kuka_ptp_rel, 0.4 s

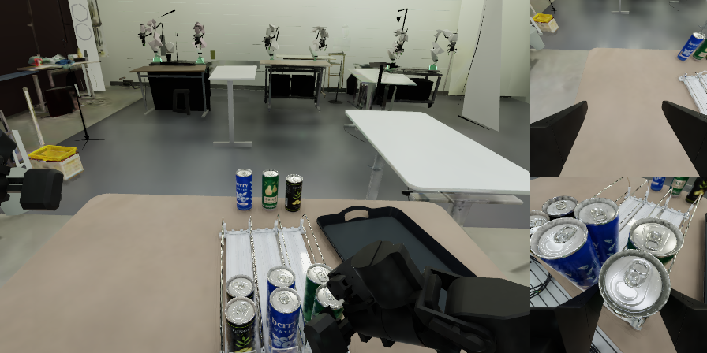R joints 56 84 47 -6 14 12, 255 -108 107, 60 45 -66, 61 -79 1, 48. L joints 0 69 73 -45 0 -1, 348 412 273, 76 1 -65, 1 -100 0, 86. Camera -91 12 552, 88 -1 -47, 0 -100 2

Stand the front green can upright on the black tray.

R: PTP_REL {A1 -0.02, A2 -0.96, A3 1.80, A4 -2.88, A5 0.00, A6 0.00}
R: GRIP(5.0)
